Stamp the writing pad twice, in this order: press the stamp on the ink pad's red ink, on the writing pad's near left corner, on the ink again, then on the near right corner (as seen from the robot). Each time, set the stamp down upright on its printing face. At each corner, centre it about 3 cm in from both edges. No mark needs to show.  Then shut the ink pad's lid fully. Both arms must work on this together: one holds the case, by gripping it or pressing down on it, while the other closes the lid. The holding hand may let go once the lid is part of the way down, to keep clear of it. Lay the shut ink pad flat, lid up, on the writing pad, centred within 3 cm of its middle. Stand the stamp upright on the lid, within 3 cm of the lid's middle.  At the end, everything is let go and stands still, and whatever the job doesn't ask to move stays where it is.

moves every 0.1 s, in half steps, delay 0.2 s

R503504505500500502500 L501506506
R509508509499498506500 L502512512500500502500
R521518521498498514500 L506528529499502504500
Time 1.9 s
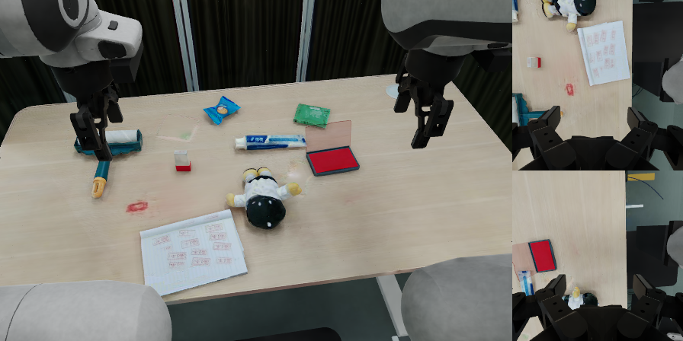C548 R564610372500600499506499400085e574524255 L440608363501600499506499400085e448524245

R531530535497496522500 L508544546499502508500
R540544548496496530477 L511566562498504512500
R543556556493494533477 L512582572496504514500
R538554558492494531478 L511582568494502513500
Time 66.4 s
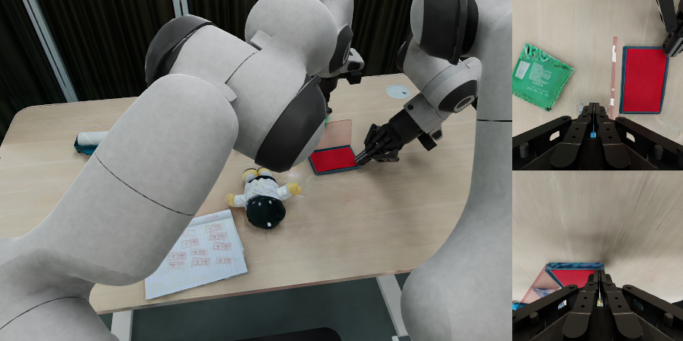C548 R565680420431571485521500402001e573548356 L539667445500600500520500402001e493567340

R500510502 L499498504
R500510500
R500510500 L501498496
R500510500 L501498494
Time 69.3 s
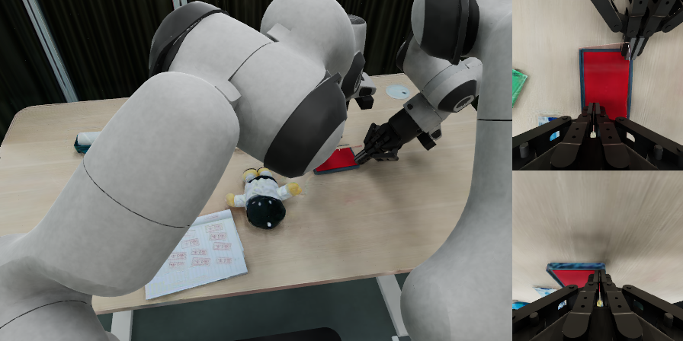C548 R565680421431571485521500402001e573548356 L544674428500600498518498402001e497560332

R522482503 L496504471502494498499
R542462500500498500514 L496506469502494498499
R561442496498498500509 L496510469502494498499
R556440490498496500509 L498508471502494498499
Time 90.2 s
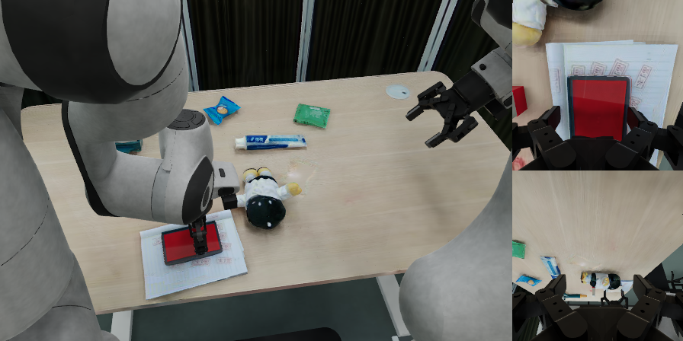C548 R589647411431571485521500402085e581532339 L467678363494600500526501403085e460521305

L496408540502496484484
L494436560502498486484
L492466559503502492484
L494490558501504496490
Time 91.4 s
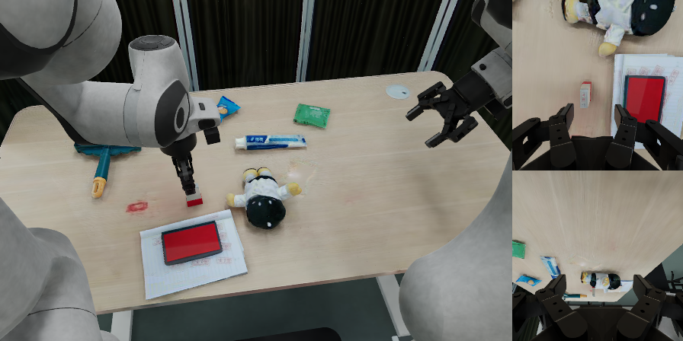C548 R589647411431571485521500402085e581532339 L461660386502600501529500404053e449518302

L501514506
L501514504
L501514504
L502514498
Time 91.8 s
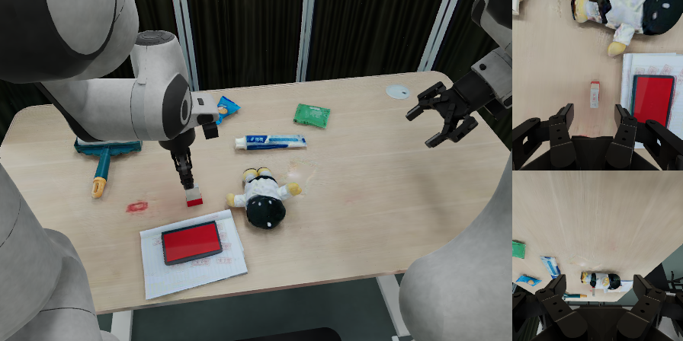C548 R589647411431571485521500402085e581532339 L460660390502600501528501404053e453519304

L503514494
L504516488
L504514486
L504514486
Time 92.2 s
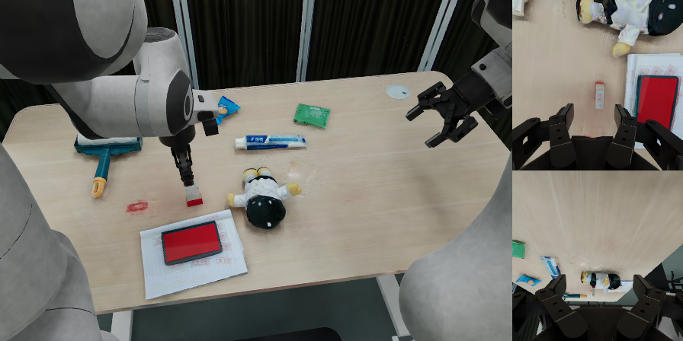C548 R589647411431571485521500402085e581532339 L460660392501600501528501404053e455520305

L504514486
L502514486
L500512488
L499508492
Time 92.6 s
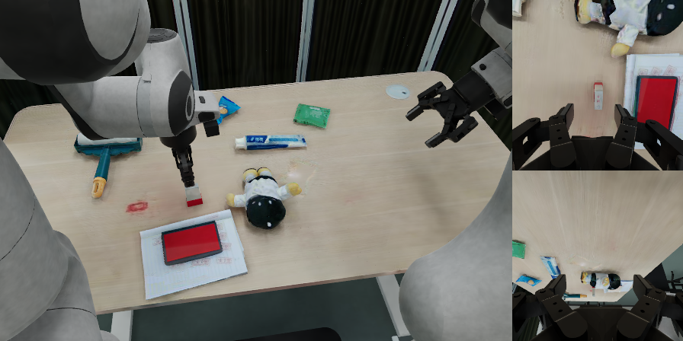C548 R589647411431571485521500402085e581532339 L460661392501600501527500404053e456520305

L499504494
L499500496
hold
hold
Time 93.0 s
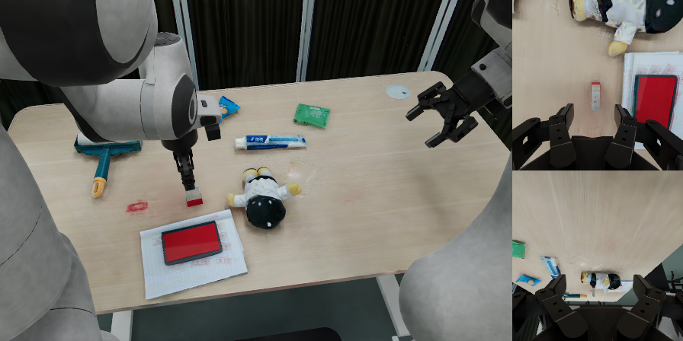C548 R589647411431571485521500402085e581532339 L460662390500600499527499404053e457520306

hold
L502496500
L504496501
L504496501
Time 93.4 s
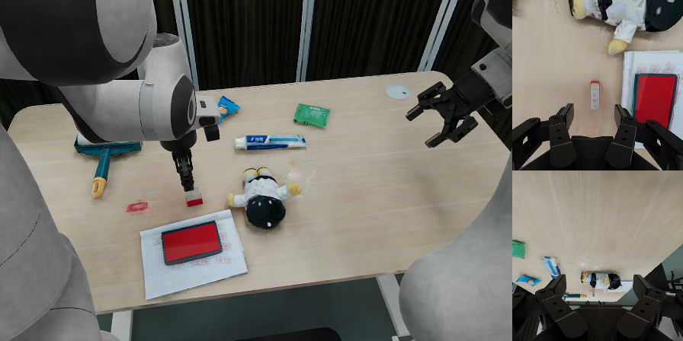C548 R589647411431571485521500402085e581532339 L460662390500600499527499404053e457520306

L504496501
L504496499
L504496499
L504498499
L504496499
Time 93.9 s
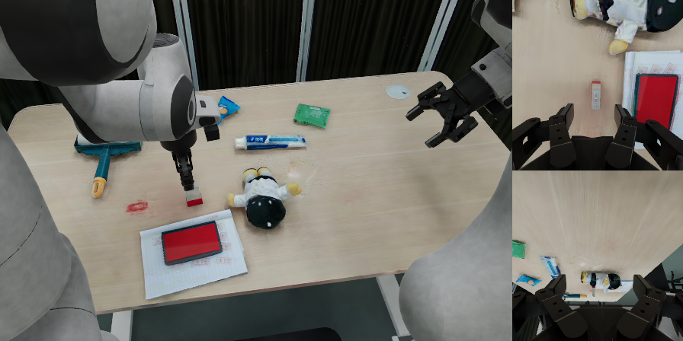C548 R589647411431571485521500402085e581532339 L460662390500600500527500404053e457520306

L504496499
L502498498
hold
hold
hold
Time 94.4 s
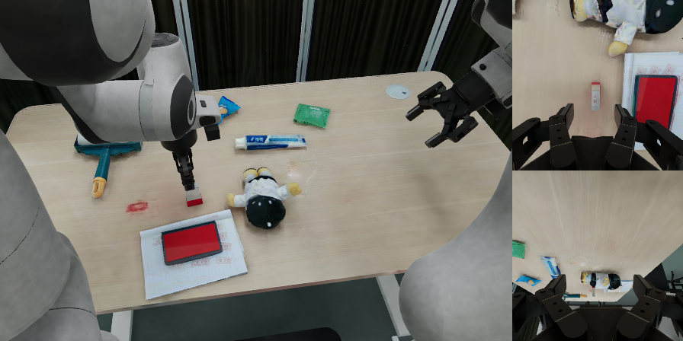C548 R589647411431571485521500402085e581532339 L460662390501600500527500404053e457520306

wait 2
L498506502
L500510502
L502524502
L502536502
L499552504
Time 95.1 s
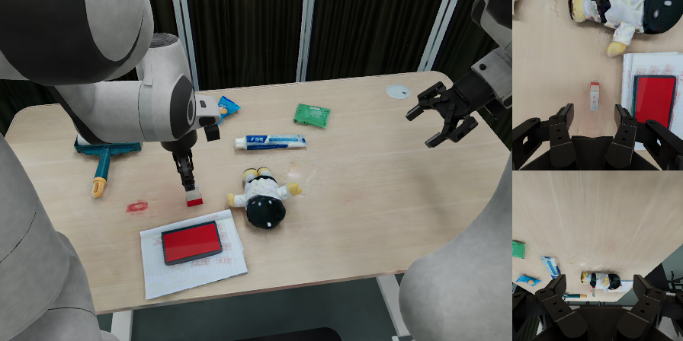C548 R589647411431571485521500402085e581532339 L461662390502600500527500404053e456520306

L493566505499500508500
L487570506499500510494
L485570508498500512494
L484560510496500512492
